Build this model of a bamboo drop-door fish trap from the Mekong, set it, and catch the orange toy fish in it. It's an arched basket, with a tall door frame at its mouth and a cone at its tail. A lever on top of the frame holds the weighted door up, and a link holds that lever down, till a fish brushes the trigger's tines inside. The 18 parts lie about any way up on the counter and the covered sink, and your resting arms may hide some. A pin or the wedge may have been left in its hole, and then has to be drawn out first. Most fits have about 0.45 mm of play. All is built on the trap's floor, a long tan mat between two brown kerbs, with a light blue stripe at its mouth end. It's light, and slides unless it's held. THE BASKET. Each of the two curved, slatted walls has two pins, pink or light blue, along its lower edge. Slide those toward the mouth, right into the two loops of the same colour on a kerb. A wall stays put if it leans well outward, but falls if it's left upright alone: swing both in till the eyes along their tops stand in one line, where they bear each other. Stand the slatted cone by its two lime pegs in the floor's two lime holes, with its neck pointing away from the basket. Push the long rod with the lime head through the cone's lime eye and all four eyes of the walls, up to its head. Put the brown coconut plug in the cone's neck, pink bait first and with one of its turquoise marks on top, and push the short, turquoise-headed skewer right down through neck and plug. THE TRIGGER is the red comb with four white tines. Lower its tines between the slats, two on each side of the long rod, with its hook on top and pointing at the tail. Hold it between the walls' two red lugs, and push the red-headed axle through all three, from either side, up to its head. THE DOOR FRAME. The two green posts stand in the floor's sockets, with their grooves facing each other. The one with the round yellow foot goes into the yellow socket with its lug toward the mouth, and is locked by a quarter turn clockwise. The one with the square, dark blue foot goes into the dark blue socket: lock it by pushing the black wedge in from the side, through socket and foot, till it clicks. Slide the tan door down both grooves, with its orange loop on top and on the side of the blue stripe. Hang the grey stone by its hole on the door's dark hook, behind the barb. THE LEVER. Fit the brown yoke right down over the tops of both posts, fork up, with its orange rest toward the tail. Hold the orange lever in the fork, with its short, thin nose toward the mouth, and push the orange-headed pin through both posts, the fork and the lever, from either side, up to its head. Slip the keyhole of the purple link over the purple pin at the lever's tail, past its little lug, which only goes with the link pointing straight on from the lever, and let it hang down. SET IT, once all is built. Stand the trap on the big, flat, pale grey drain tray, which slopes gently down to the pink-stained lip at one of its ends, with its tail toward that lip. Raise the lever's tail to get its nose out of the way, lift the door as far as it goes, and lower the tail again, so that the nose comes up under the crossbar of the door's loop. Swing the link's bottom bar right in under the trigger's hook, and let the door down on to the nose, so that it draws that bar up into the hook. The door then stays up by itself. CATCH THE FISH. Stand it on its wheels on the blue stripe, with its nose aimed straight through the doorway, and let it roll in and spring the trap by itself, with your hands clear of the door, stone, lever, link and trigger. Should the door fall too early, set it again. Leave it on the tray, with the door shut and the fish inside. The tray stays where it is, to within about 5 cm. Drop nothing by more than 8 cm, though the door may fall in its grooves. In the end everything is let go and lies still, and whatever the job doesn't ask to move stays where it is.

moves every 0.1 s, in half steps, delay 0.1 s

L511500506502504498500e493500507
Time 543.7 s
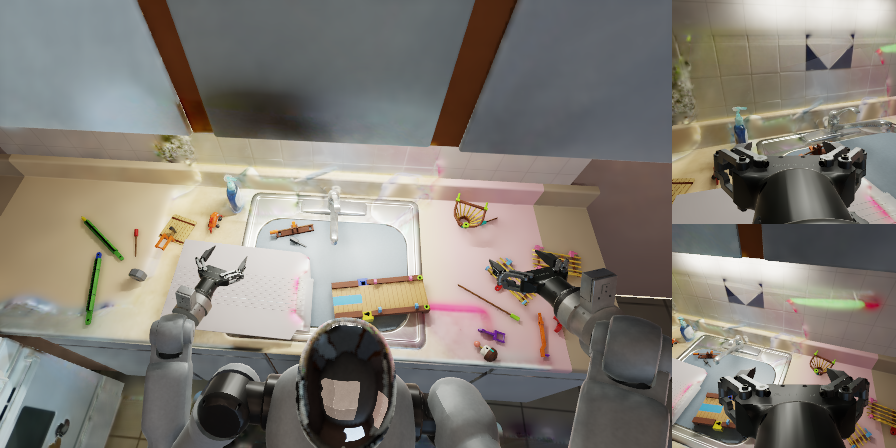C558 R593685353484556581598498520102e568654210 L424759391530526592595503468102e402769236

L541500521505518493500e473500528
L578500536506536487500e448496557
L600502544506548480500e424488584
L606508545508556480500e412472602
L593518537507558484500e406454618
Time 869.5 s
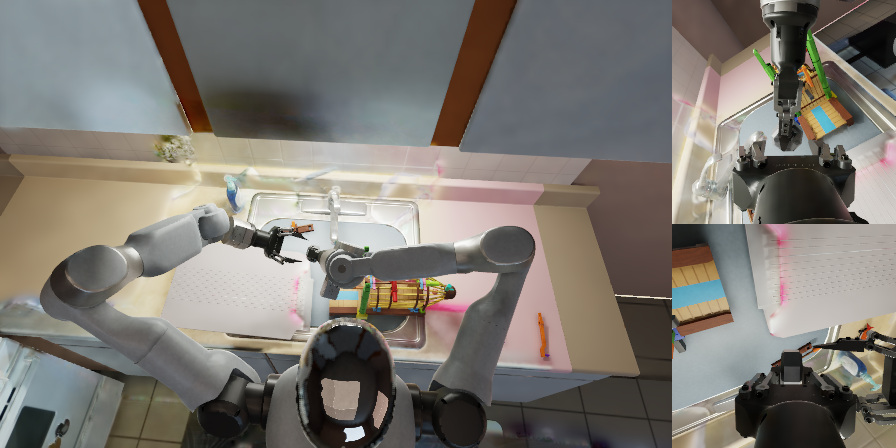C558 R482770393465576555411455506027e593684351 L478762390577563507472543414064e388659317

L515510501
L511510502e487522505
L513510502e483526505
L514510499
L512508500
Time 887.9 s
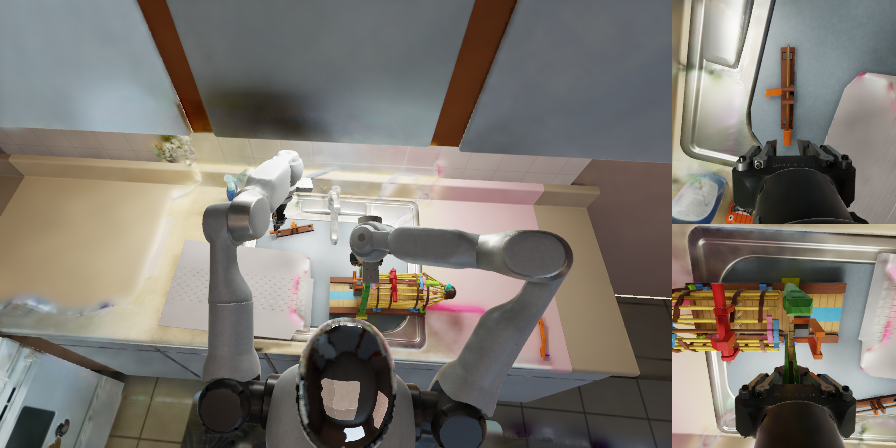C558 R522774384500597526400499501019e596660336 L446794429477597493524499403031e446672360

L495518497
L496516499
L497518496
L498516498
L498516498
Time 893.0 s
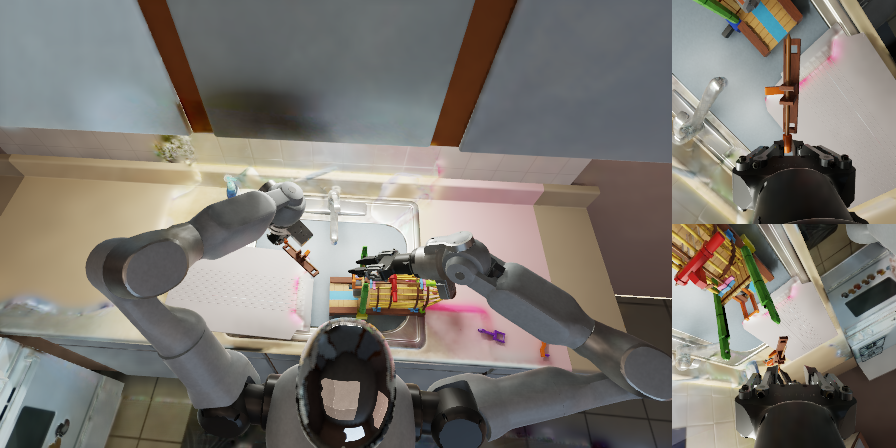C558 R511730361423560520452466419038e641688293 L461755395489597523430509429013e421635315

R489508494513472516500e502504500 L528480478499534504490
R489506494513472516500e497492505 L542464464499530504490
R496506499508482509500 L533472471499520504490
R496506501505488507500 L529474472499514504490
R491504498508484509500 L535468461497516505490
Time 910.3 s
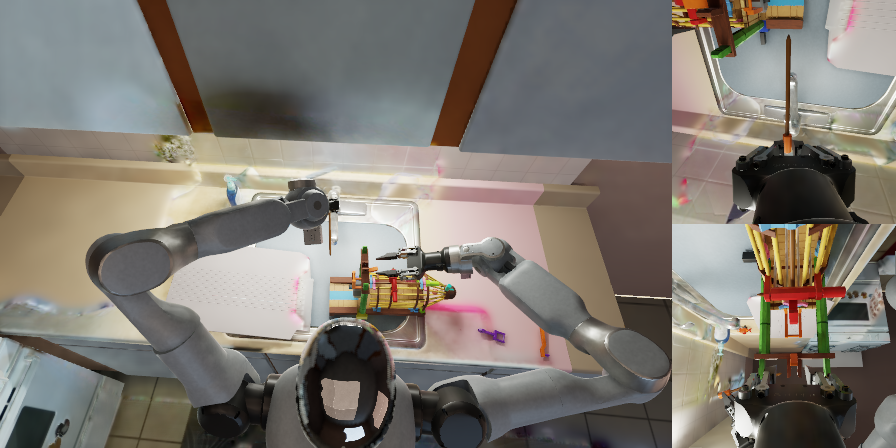C558 R529748372406535506493497400041e642694292 L495734414516581556402520500013e413641321

R506486511498520488500e505498464 L495508568507496474490
R501488516497524484500 L498506574509496472490
R495488507498518488500 L495508558506496477490
R496486509497522486486 L511510545501500475490
R499488516494528481486 L522510541498504470490e480532524
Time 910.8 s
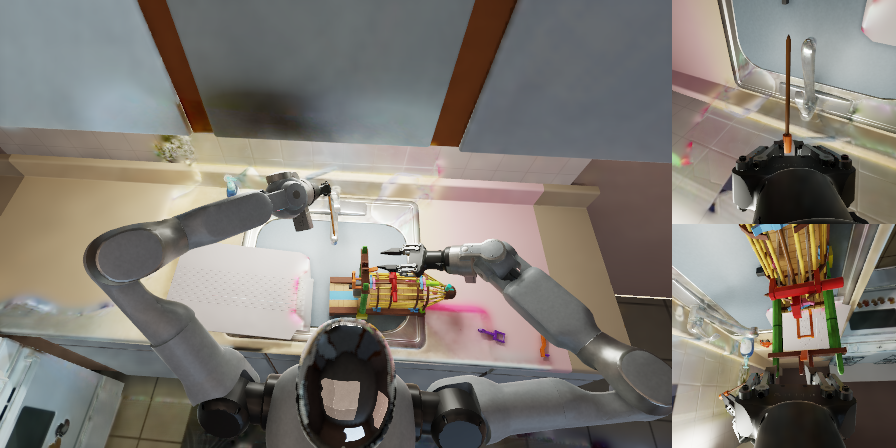C558 R531747376414546522473495404040e644694284 L495736430532572562409541500013e406650327

R495482515496530478489 L534518520492508467490e482534524
R495484517496530478500 L542518498486512468490
R494484513496528478500 L550520484482516471490
R497486515496528476500 L554516484480516469490
R495486515496528476500e466404525 L554516484480516469490
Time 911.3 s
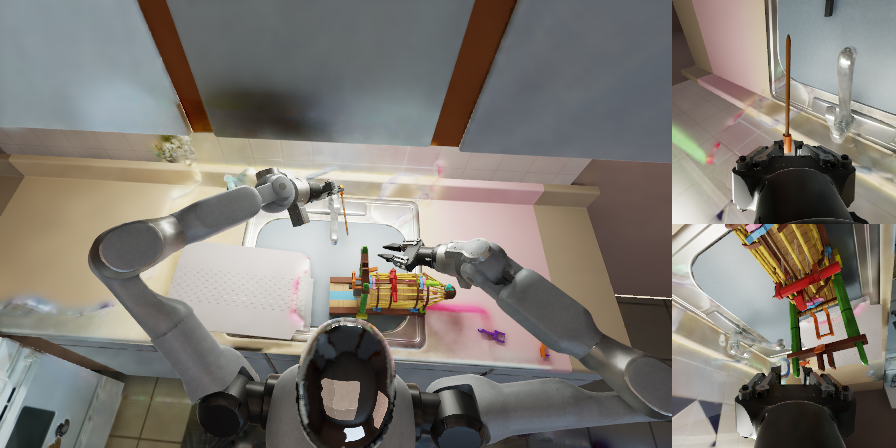C558 R532744382433563541445496416027e642687284 L506741431557566549424565503013e401659333

R495486515496528476500e450382528 L552518484482516469490
R501490518495530474500 L552518484482514471490
R503490518495530474500 L550518482482514471490e513532534
R499488518495530474500e403370525 L542512486485512476490e514526530
R500486522496530476500e383366518 L533514492488510482490
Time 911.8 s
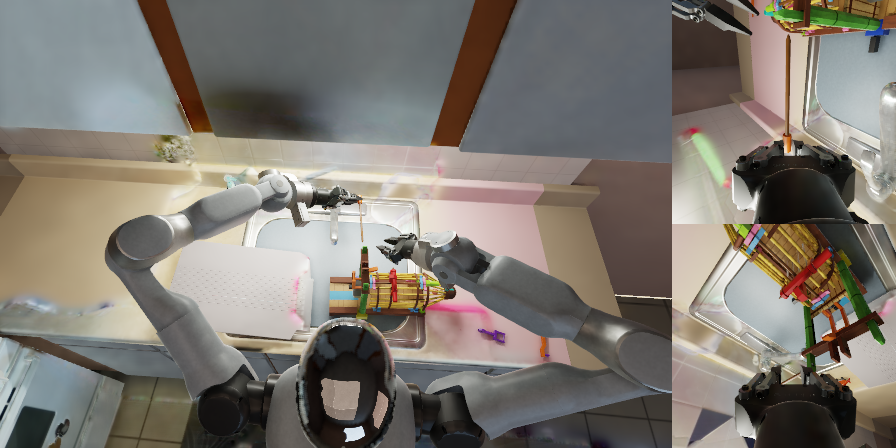C558 R532742386460576551424504435027e628662292 L520745425579554530444583500013e401668341

R507484527497532474500 L518504499494506489490
R507484525497532474500 L504500501
R501484524497530474500 L500496502
R499482527496530476500e360426512
R505484526496530480500e376446509
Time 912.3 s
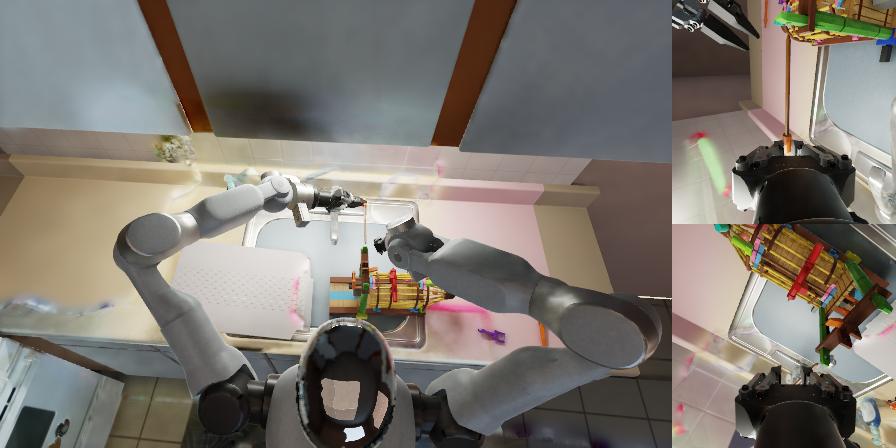C558 R533740390492585552410517459027e599637297 L523747424583550524449586498013e402672344

R515486524499532484500
R525496512501534494500
R533500504502534502500
R546508493504534511500e533510500
R553512488505532517500e558518497
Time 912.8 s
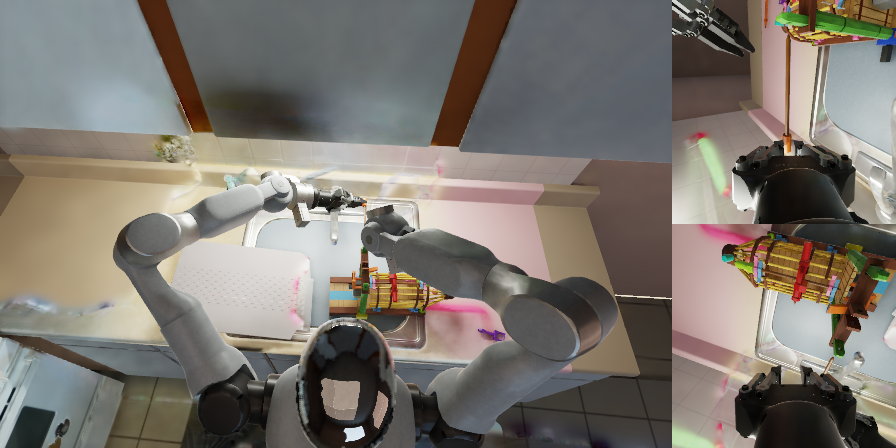C558 R538739392513585550403522487027e581629298 L523747424583550524449586498013e402672344

R553524478504532522500
R555522479504534520500
R555520479504534520500
R555518481506534519500
R552518482505532517500
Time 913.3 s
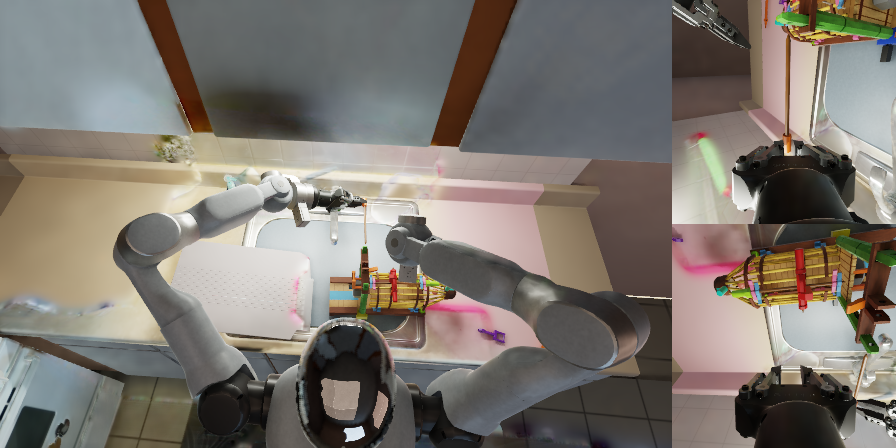C558 R551744389512585550402504518027e592633295 L523747424583550524449586498013e402672344

R544514484503526516500
R536512487503520514500
R521506492503512507500
R515504493501510506500
R515504493501510506500
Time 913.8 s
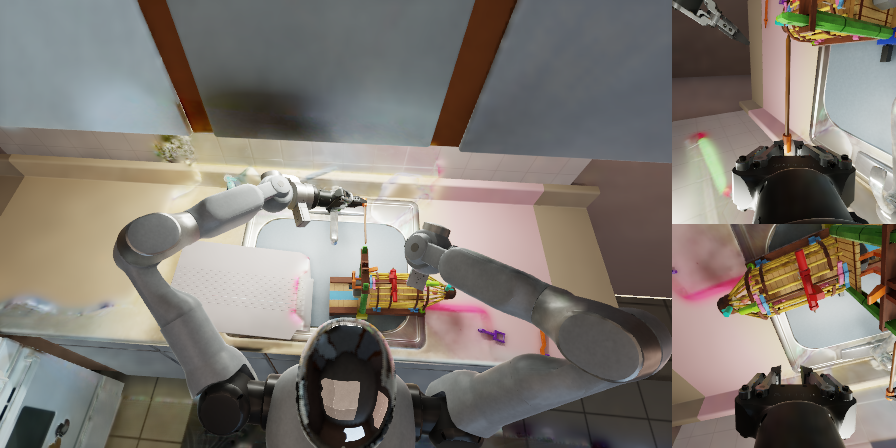C558 R560747386512585550407493535027e599635290 L523747424583550524449586498013e402672344

R517504495503510506500
R513504493503508506500
R511504496501508506500
R511504496501508506500
R513502495501508506500
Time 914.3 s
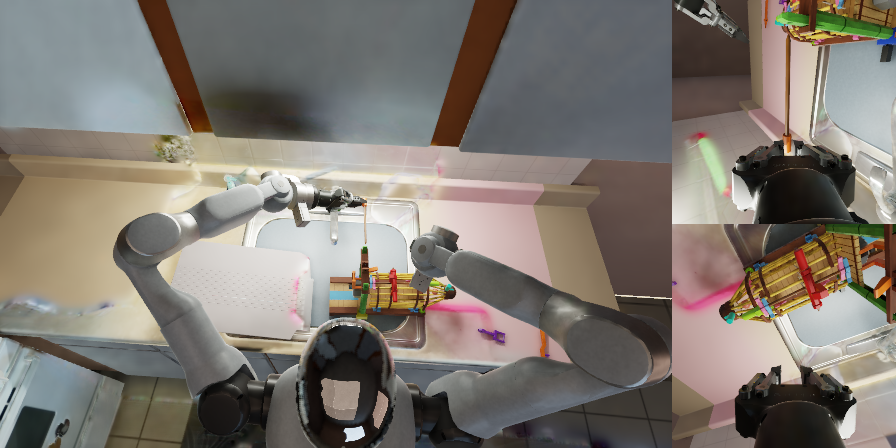C558 R563748385512585551410488543027e602636289 L523747424583550524449586498013e402672344

R509502496501506504500
R504500499
hold
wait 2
R523508492504516509500
R544514486505530517500
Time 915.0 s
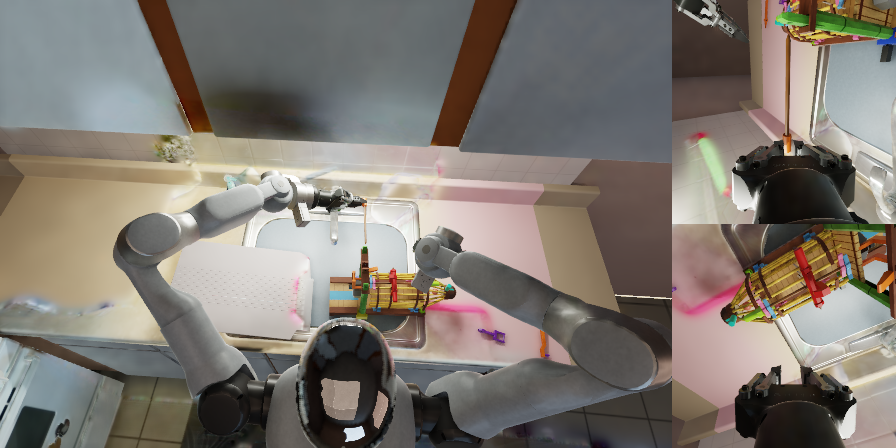C558 R565749384512585551413484547027e604638287 L523747424583550524449586498013e402672344

R553520480504534522500
R552520482506534521500
R554520482506534521500
R554520482504534520500
R552520482504534522500e531526461
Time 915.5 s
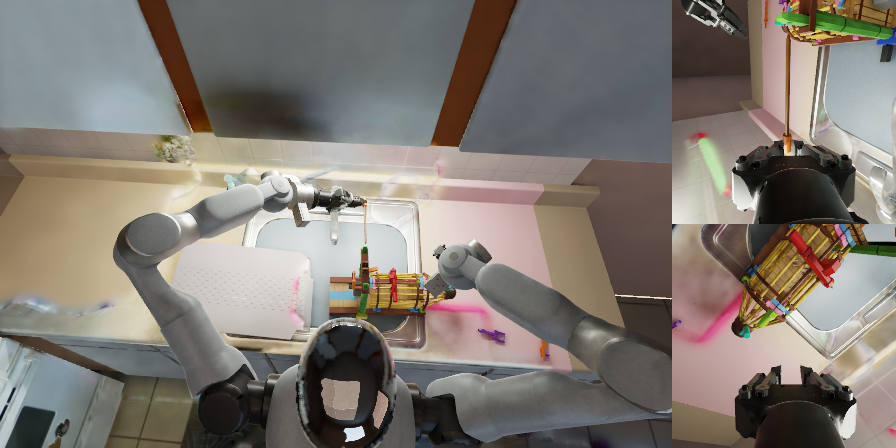C558 R578753380513585551435468569027e615644279 L523747424583550524449586498013e402672344

R552520482506534521500
R555518481506534519500
R554518482506534521500
R552518484506534521500
R552520484504534522500
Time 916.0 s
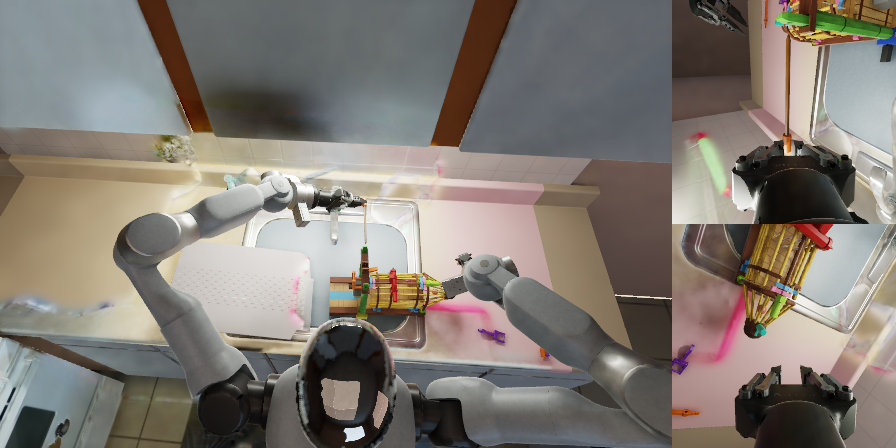C558 R592758376513585551466455583027e623652269 L523747424583550524449586498013e402672344

R552520484506534521500
R556516485506536521500e506518458
R554518484506534521500e498508460
R562514484505534517500
R560514483506536519500
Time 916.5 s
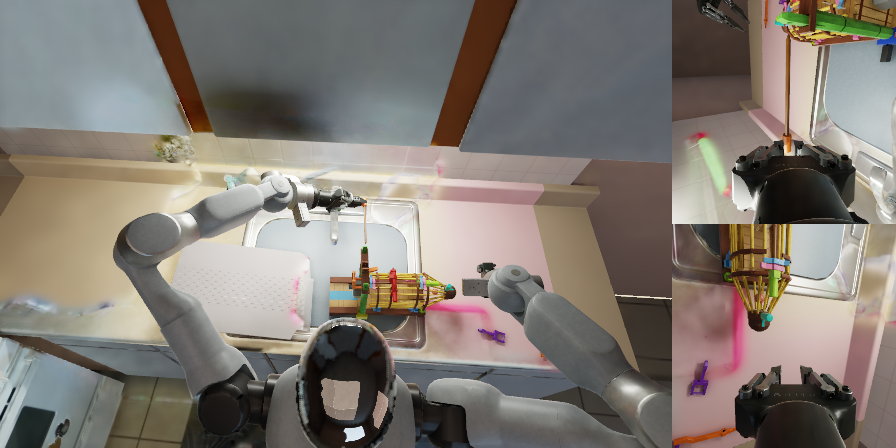C558 R604763372512585551501448585027e627659259 L523747424583550524449586498013e402672344

R559514487506536521500
R557510487506536521500e488496470
R559506487506536519500e481484475
R566502481505534517500
R562502484506534519500
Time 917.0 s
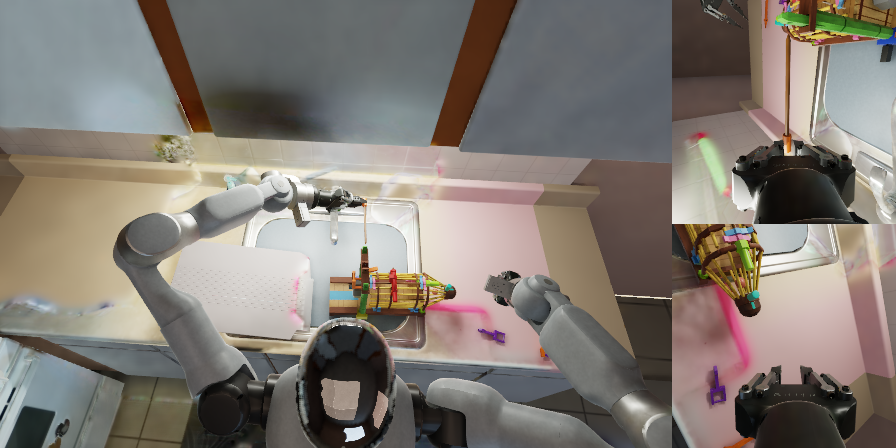C558 R617766368512585551537448577027e626661251 L523747424583550524449586498013e402672344

R562500484506536519500
R563500486505536517500e481484485
R562500484508536519500e478476490
R566502481505534517500
R563502480503534518500
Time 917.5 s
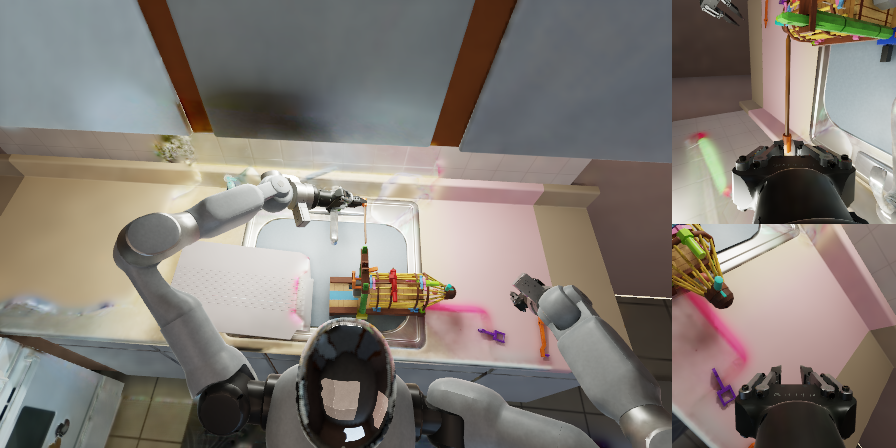C558 R631766365512585552567455558027e623660246 L523747424583550524449586498013e402672344

R564500484505536517500
R563500486506536519500e489488498
R560502485506536519500e489484504
R567504477505534517500
R562510474505534517500
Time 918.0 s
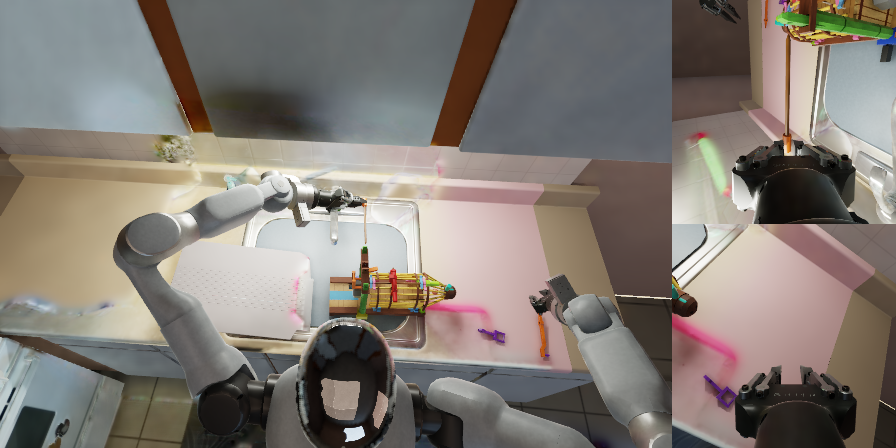C558 R645767361513585552589467532027e622659244 L523747424583550524449586498013e402672344

R555522467506532519500
R545536457504530520500e496496499
R529526468502518512500e493488505
R525530463500512508500
R520542455502514512500
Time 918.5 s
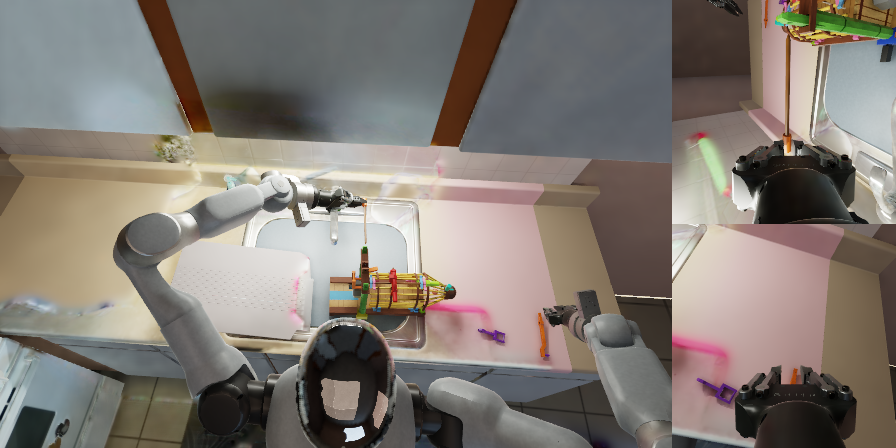C558 R655773353512585552598480510027e621660242 L523747424583550524449586498013e402672344

R522552445503518514500
R514532467502512510500
R512532469501510508500
R512536465502510510500
R513542459500512510500
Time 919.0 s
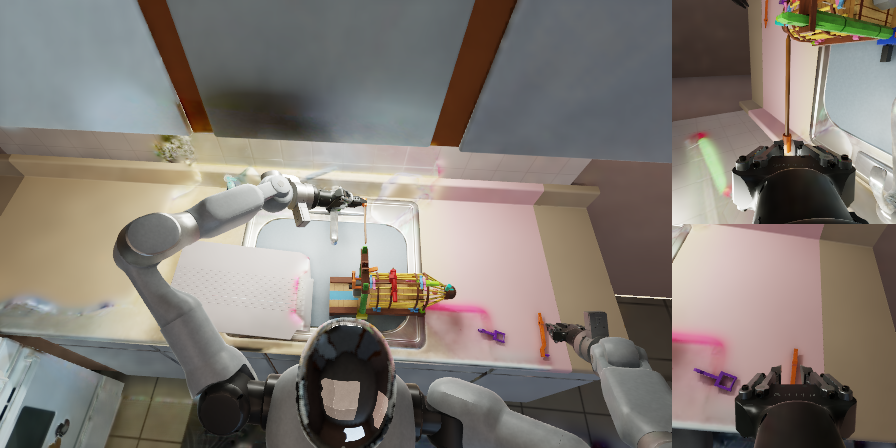C558 R659782343509585552599490499027e621661241 L523747424583550524449586498013e402672344

R512530469501510508500
R509518482503506506500
R507516484501504504500
R507516484501504504500
R505514485501504504500
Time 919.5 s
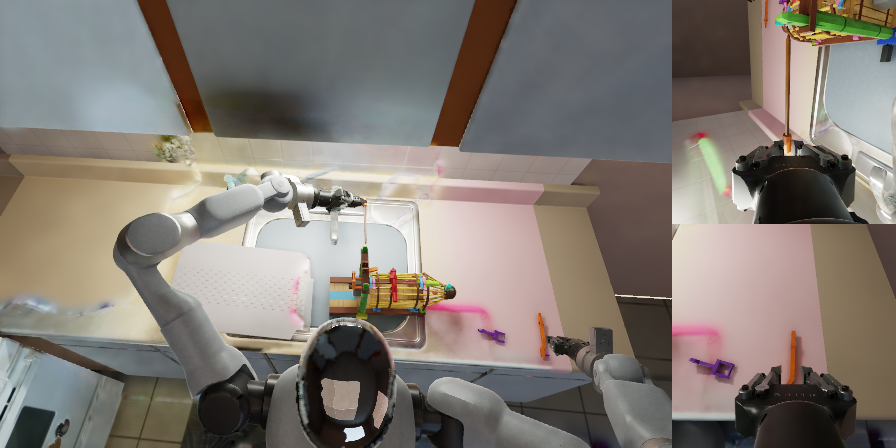C558 R661789337508585553600496492027e622663240 L523747424583550524449586498013e402672344

R506512489501504504500
R504510491
R504510491500502502500
R504508491501504504500
R505508493
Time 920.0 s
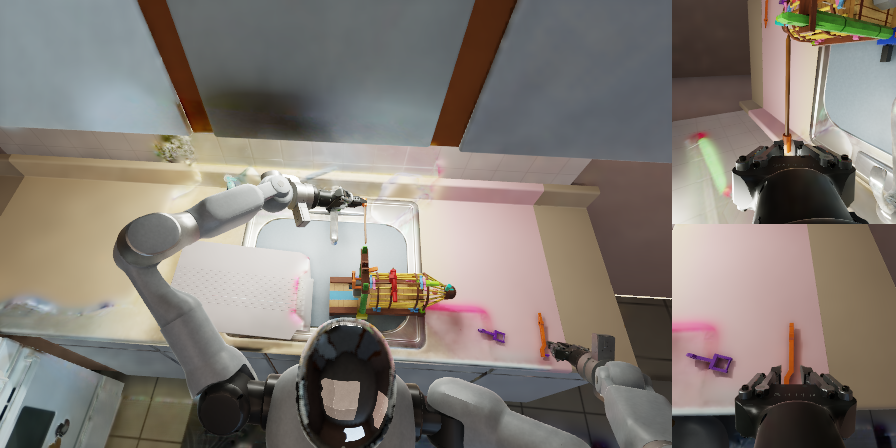C558 R661792334507585553599499489027e623664240 L523747424583550524449586498013e402672344

R505506495
R502504498
hold
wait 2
R504512522
R506526544
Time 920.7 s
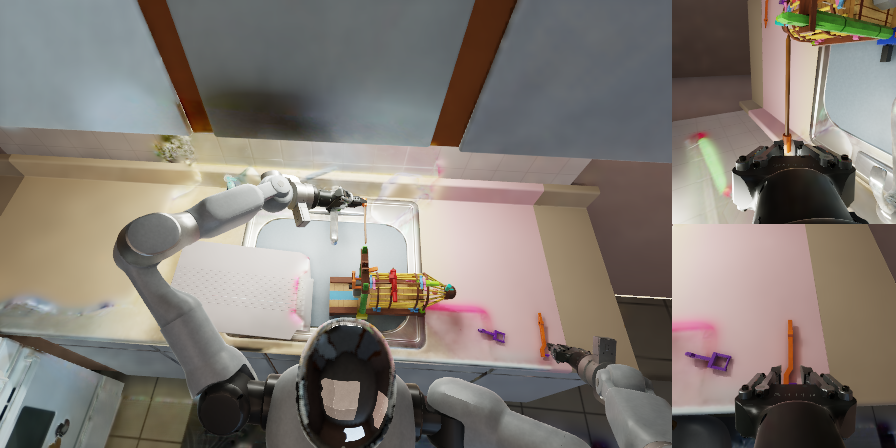C558 R662793333506585553599500488027e624665241 L523747424583550524449586498013e402672344

R503536548
R505536536
R504530524500500498500
R505522515
R502518512
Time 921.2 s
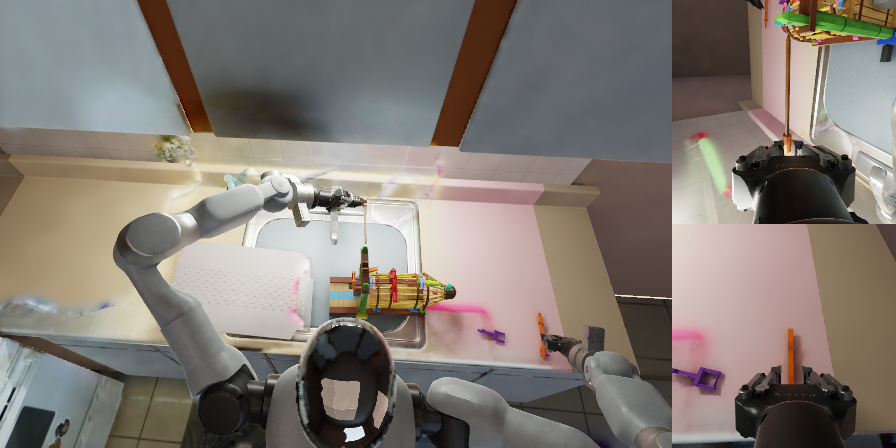C558 R663801342507584553599499488027e631672245 L523747424583550524449586498013e402672344

R504518509
R502516510
R503514507
R503510504
R503510504
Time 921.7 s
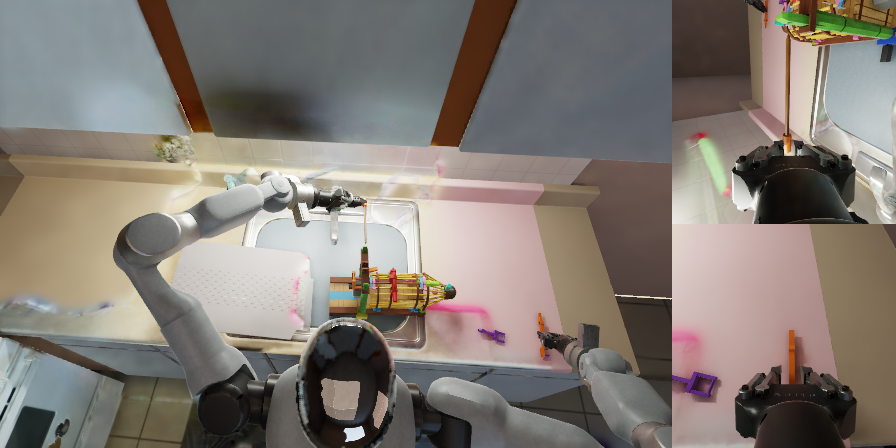C558 R663804345507584553599499489027e633675247 L523747424583550524449586498013e402672344

R503512506
R503512506
R503508504
R502504500
R502502500500500500473
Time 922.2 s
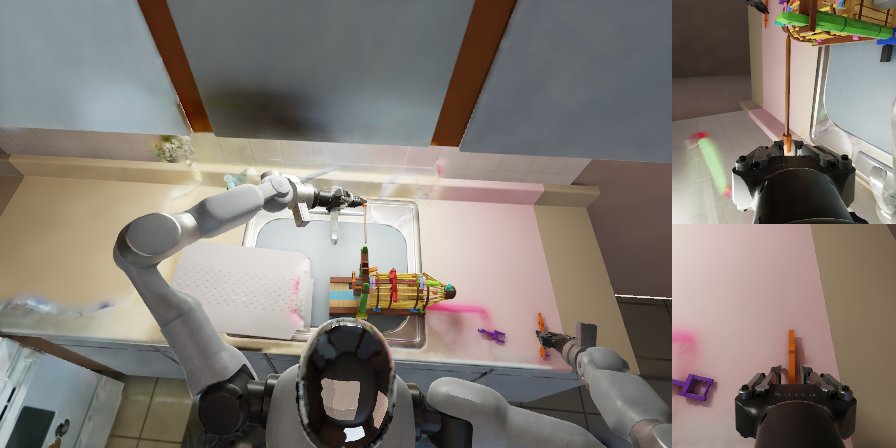C558 R663806346507584553599499489027e634677248 L523747424583550524449586498013e402672344

R502500498500502500473
R502500498500500500483
R502500498498500500493
R502500498498500500493
R502500498500500500493
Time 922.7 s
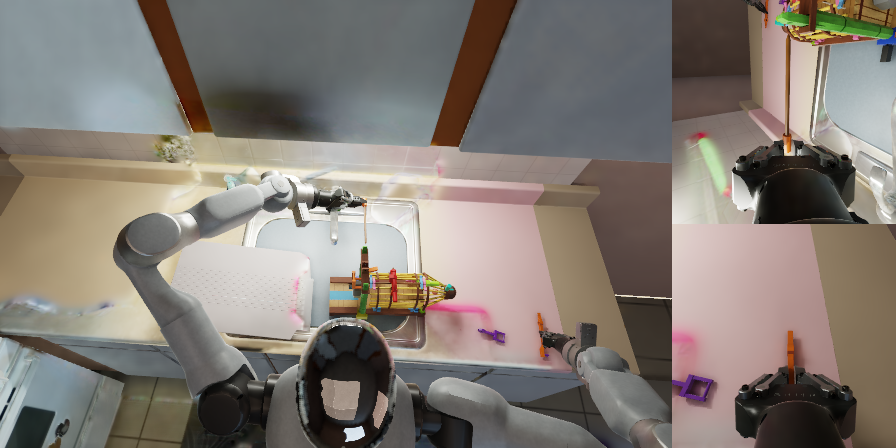C558 R663806346507584553599499489009e634677248 L523747424583550524449586499013e402672344

hold
hold
hold
hold
R502486500 L498500500
R500472500 L496500501500500498490
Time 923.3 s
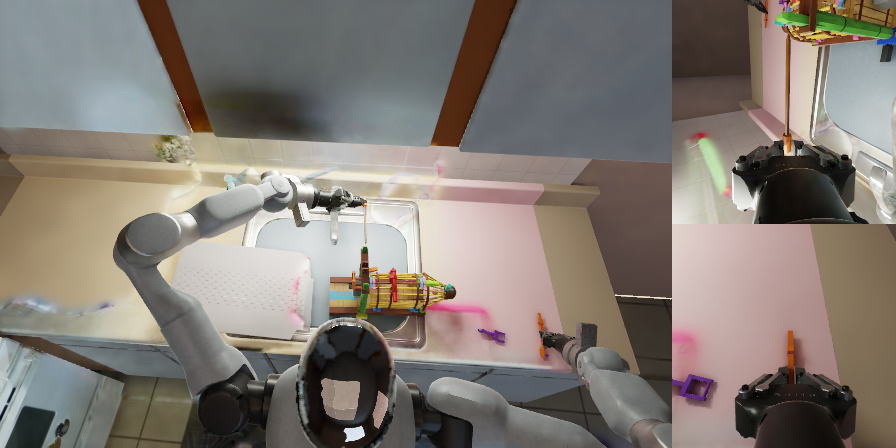C558 R663806346507585553599499489009e634677248 L523747424583550524449586499013e402672344

R495446505 L496500501
R487432507500496500492 L496500501
R476426513500490500492
R464430515500484500492
R464442515500484500492
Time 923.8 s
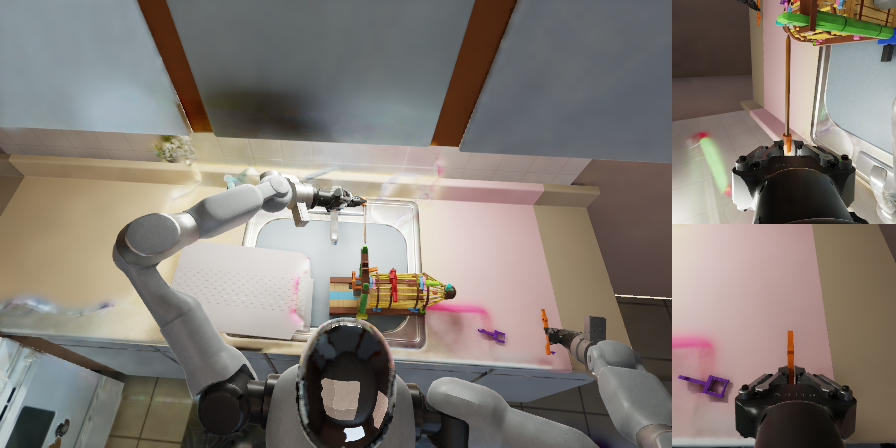C558 R660793346504586552600500493009e629670245 L522746424584549524450586499013e402672344

R458450516500482500492
R446454516498478500492
R438452516498476500492
R461470511500486500492
R461472511498486500492
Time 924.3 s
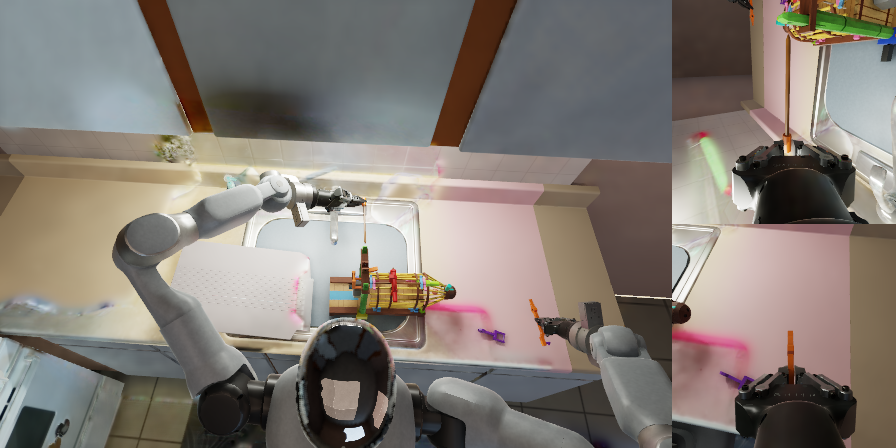C558 R649781349495586550600500509009e625665243 L522746425584549524450586499013e402672344

R447466512496480501492
R439454520498474500492
R459470512498482500492e490478514
R459470512498484500492e489474516
R447464512496478501492
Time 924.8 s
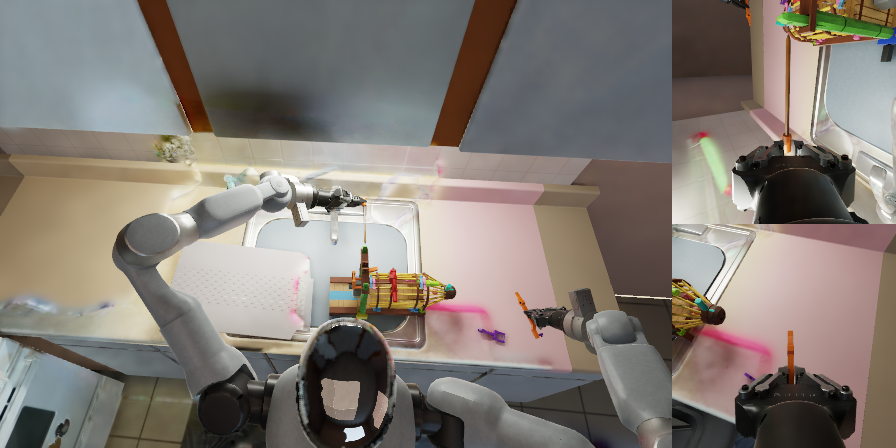C558 R637774351487588546597502525009e623661244 L522746424584549524450586499013e402672344

R438456516496474503492
R459470512498484500492
R461470511500484500492e487476517
R447464512498478500492e484470523
R439458514496474501492
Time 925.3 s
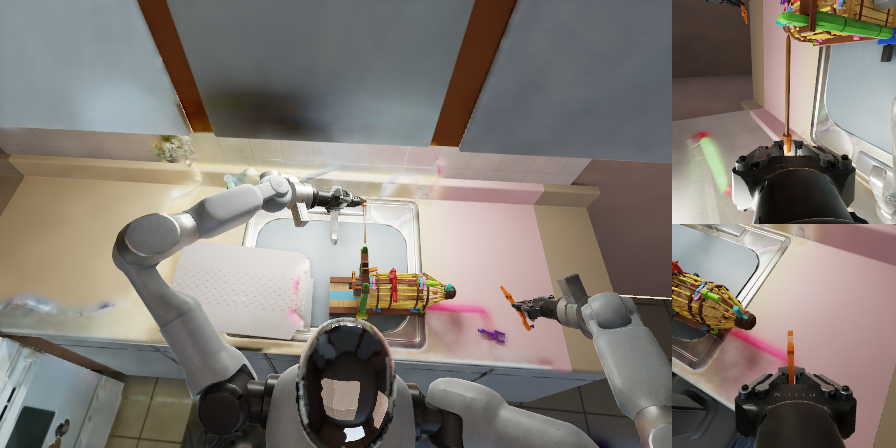C558 R625765354478589540591504541009e621657247 L522746424584549524450586499013e402672344

R459472510498484500492
R461472511498484500492
R447464512496478501492e487474527
R440456517498474500492e482468534
R463470511498484500492
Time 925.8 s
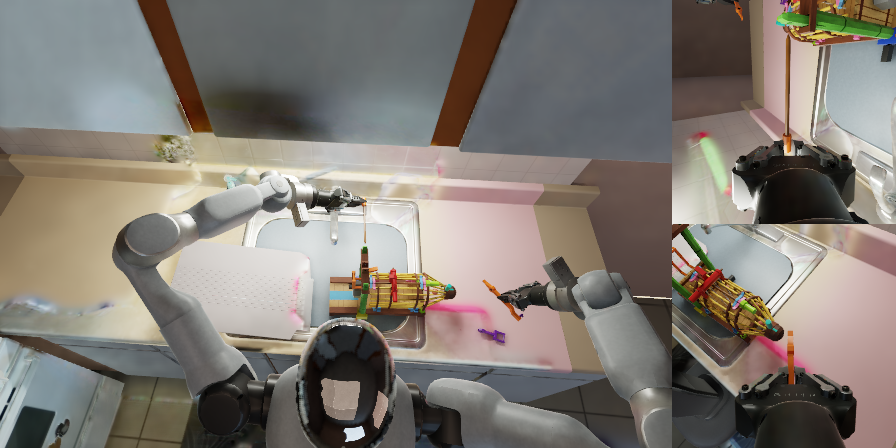C558 R612757356470590532582507557009e619652252 L522746424584549524450586499013e402672344

R463472511498484500492
R452464513498480500492
R440456515498474500492
R461470511498484500492e483478528
R461472511498484500492e481476530 Le494508499
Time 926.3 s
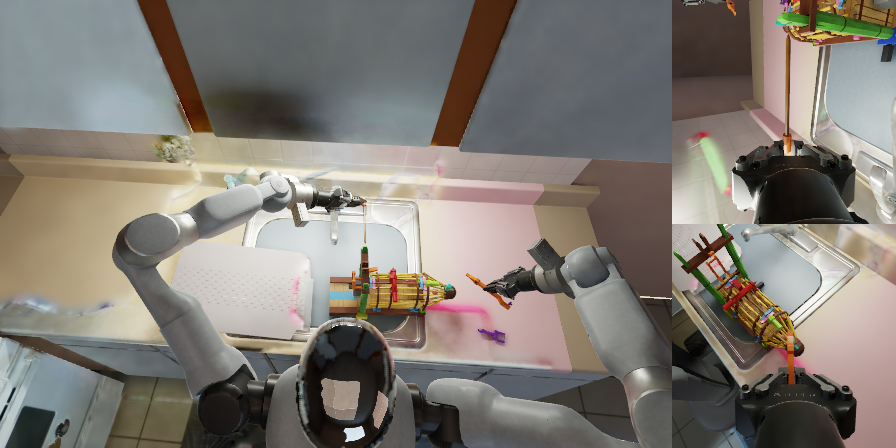C558 R599748358464590524571510570009e616648258 L522746424584549524450586499013e402672344

R451468511498478500492 Le494508499
R438460516498474500492
R461474511500484500492
R458482512502484502492
R441482513500480502492
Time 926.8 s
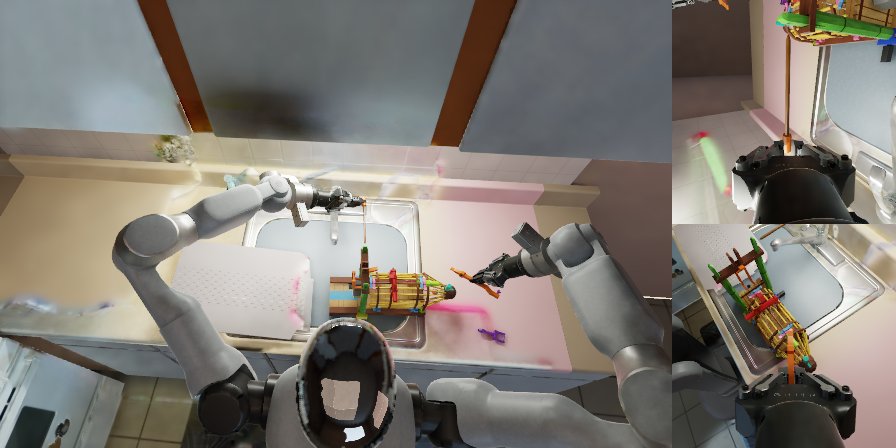C558 R588741361460590517559511580009e613644265 L522746424584549524450586498013e401673344

R427478514500476502492e488486535
R427486514505478503492
R427494514507478503492
R425498510505478503492
R451500507502486502492
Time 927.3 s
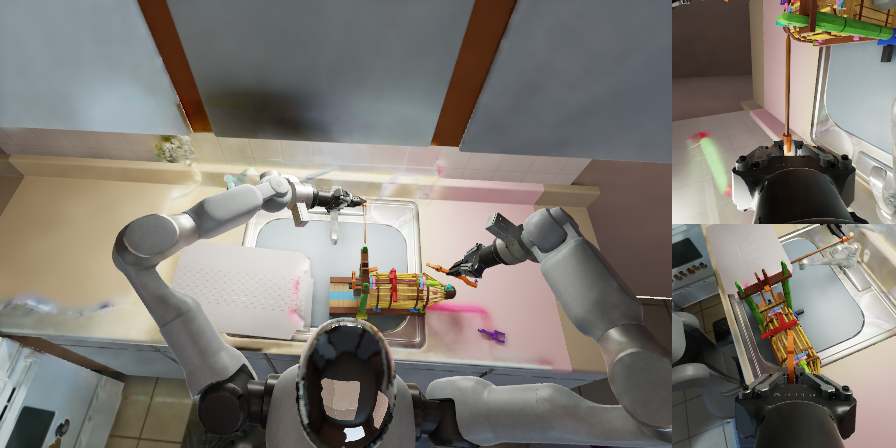C558 R571738364455589511543510590009e612642272 L522746424584549524450586499013e401673344

R452502507504486501492
R437502510507482503492
R422502509505480505492
R450502505503486504492
R450502505504486501492
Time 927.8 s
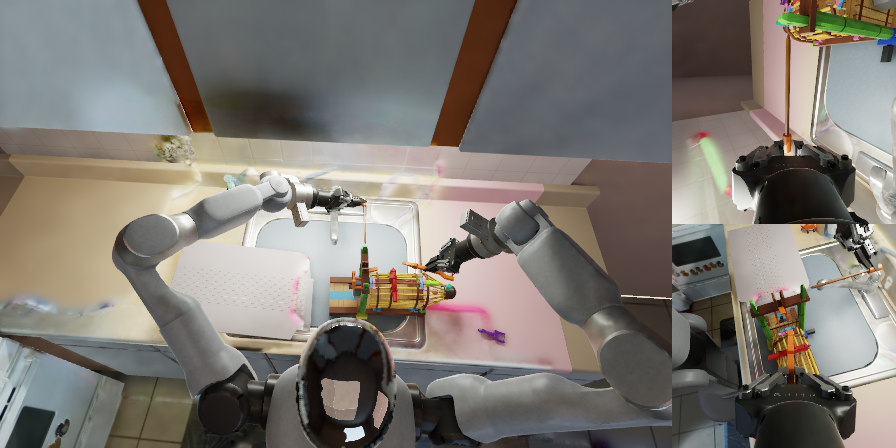C558 R557738366452587508530508595009e611641279 L522746424584549524450586498013e401673344

R437502510507482503492e480488534
R423502511507480503492
R450504505502488502492
R452502505503486504492
R447502508505484503492
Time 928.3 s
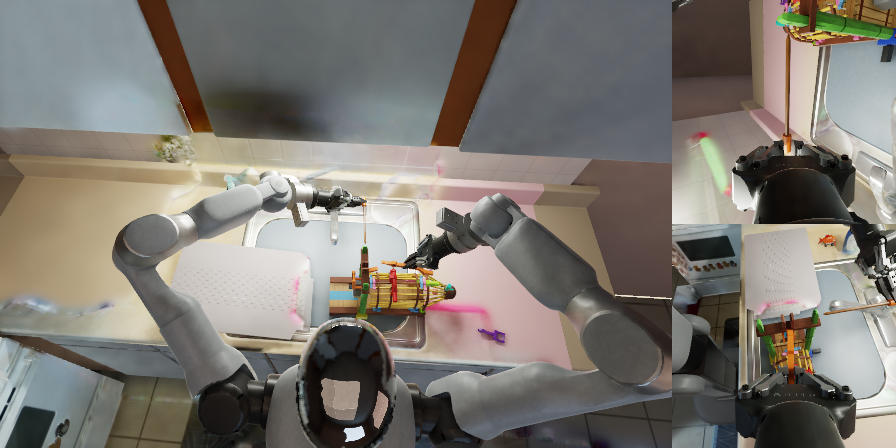C558 R543739368449586505518505598009e607639287 L522746424584549524450586498013e401673344

R445500510507486503492
R457500508504488501492
R474500503502492502492
R478500504502494502492
R476498504502494502492
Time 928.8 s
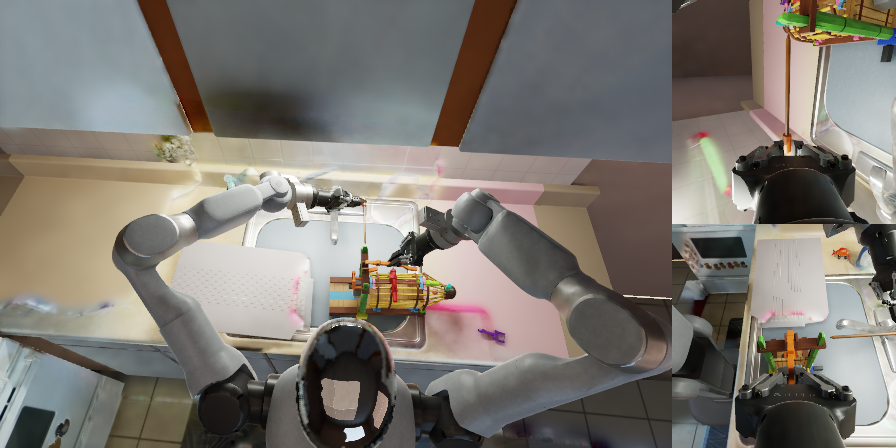C558 R533739369447585502508502600009e605639293 L522746424584549524450586498013e401673344

R476498504502494502492
R481498506
R485500505502496502492
R484500503
R484500503502496502492
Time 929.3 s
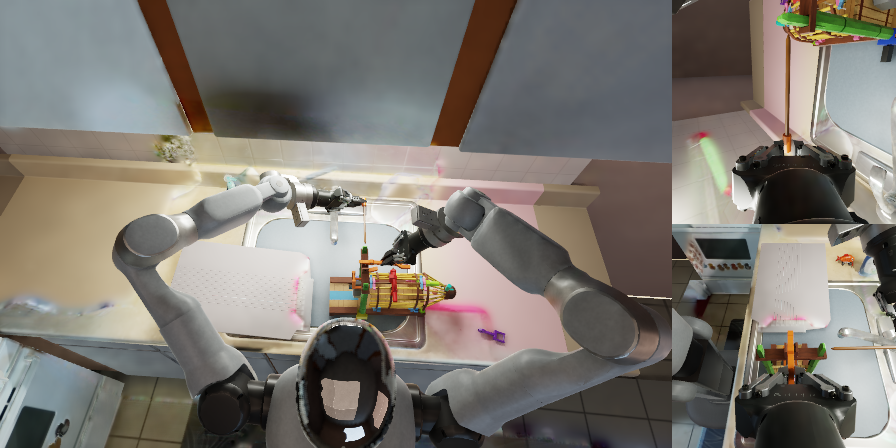C558 R529739370446584501504501600009e603639296 L522746424584549524450586498013e401673344

R484498503502494502492
R491498504
R496498503
hold
hold
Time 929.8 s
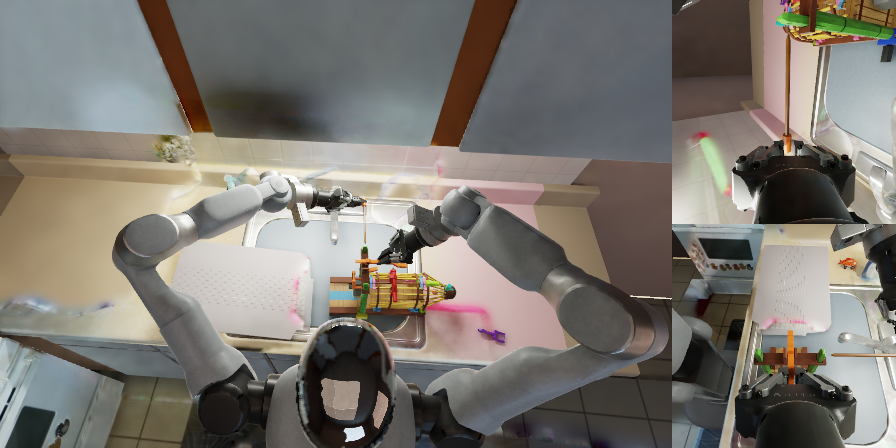C558 R526739370446584501502500600009e603639297 L522746424584549524450586498013e401673344

hold
R496500499 L498500500
R496502499500502498492 L496500503
R494508499
R494510499
R498512498
R500514498
R500512498
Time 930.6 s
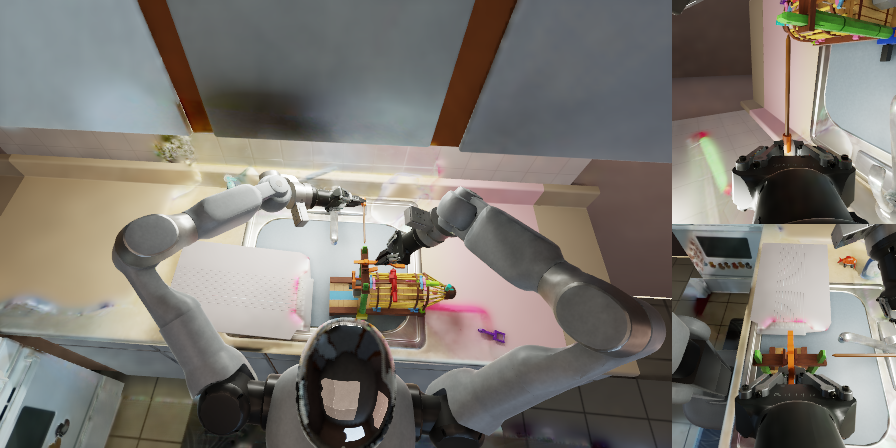C558 R525741371447584501502500600009e602639298 L522746425584549524450586498013e401673344

R500514498
R500514500
R500514498
R502514498
R502514498
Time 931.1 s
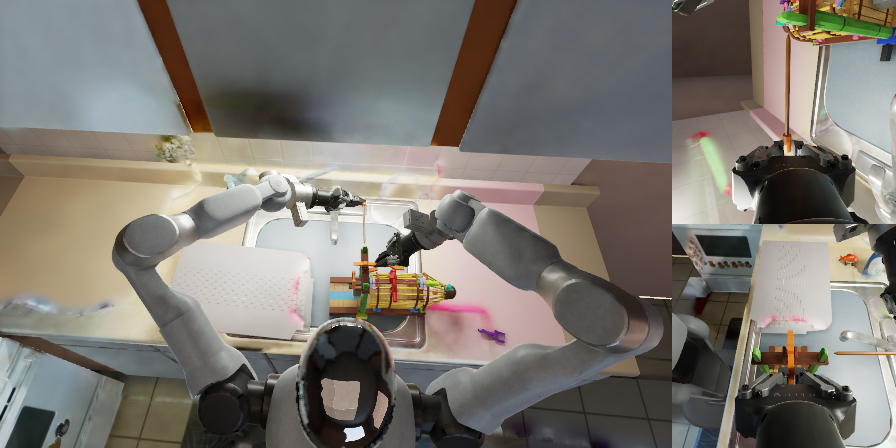C558 R525744371447585501502500600009e602639300 L522746425584549524450586499013e401673344

R500512500
R500512500
R500514498
R502510498
R502504498
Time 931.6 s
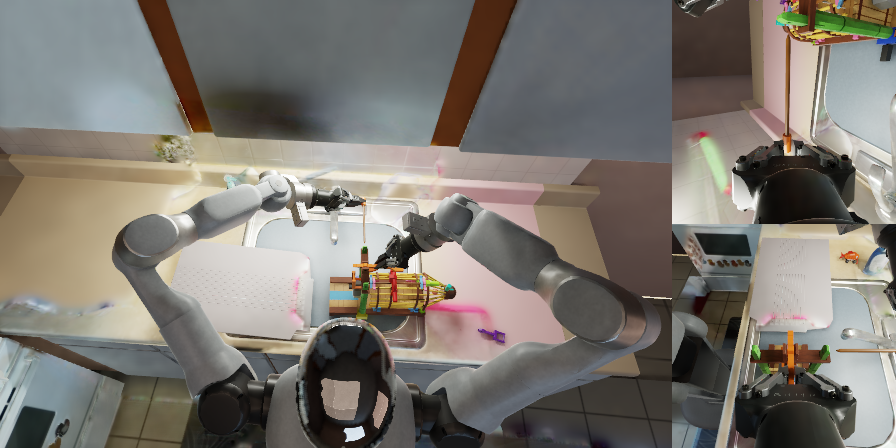C558 R525746371447585501502500600009e602640301 L522746425584549524450586499013e401673344

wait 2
L500502500
hold
L501500496
L500500490
L500500490
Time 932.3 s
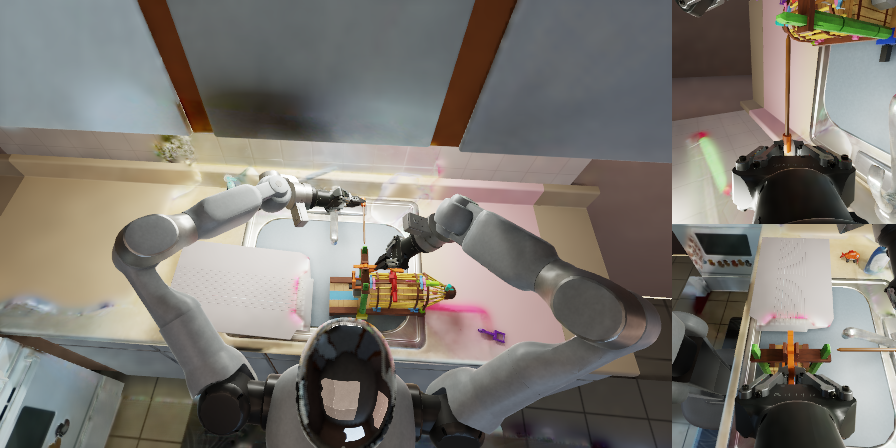C558 R526747370447585501502500600009e602640301 L522747424584549524450586498013e401673344

L502500487
L502500487
L500500490
L500500490
L500500488
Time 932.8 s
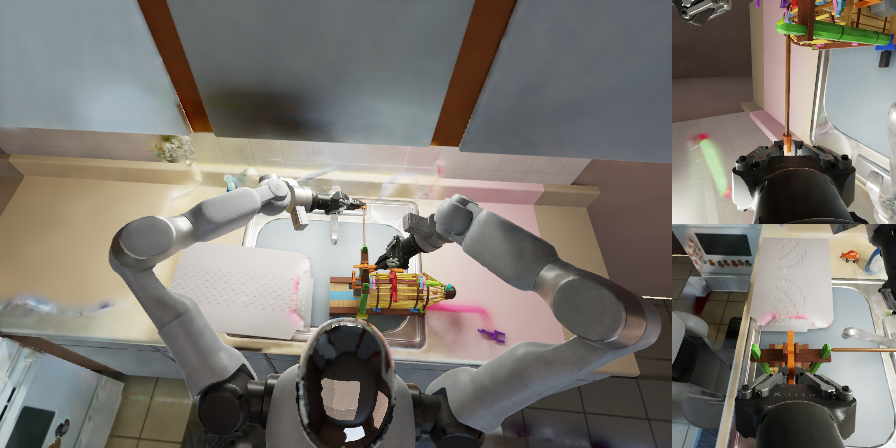C558 R526747370447584501503500600009e602640301 L522747422584549524450587498013e399673343

L502500487
L502500487
L500500488
L500500490
L502500487
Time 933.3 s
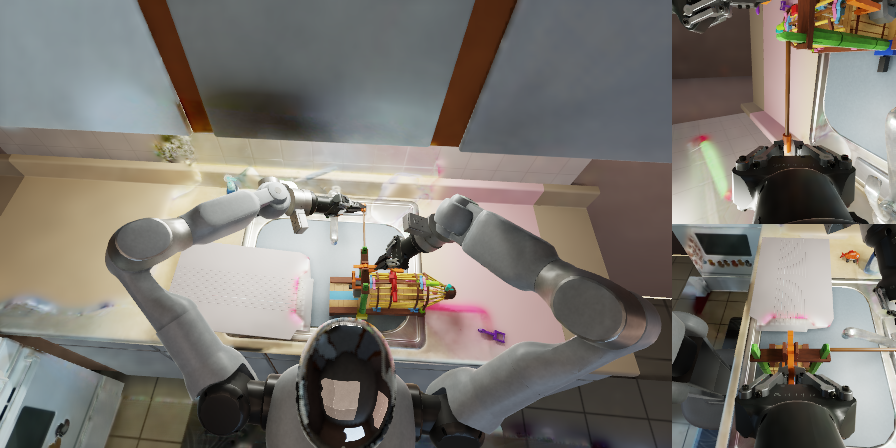C558 R526747370447584501502500600009e602640301 L522747419584549524450587498013e398673342

L501500485
L501500485
L501500485
L499500484
L499500484
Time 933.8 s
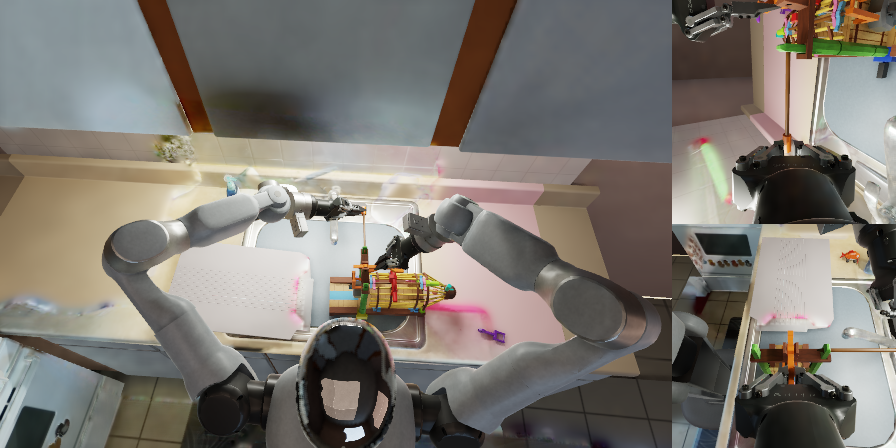C558 R526747370446584501502500600009e602640301 L522747416584549524450587498013e397672341

L501500484
L501500484
L501500485
L501500485
L501500484
